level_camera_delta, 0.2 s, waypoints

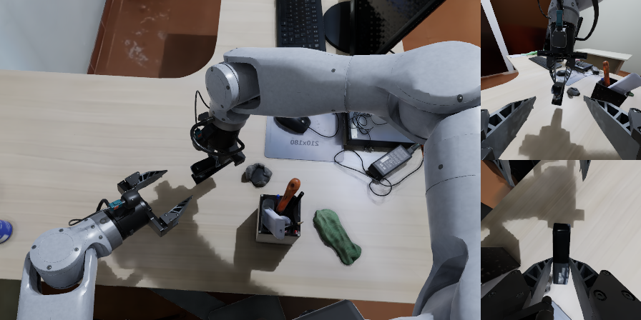R -61 723 313, -24 95 -19, -60 1 80, 26. L -139 689 235, 67 34 66, 72 -5 -70, 83. Camera 836, 0 92 40, 100 0 0

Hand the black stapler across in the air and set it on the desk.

R500500500500500500474 L506503519496513510500
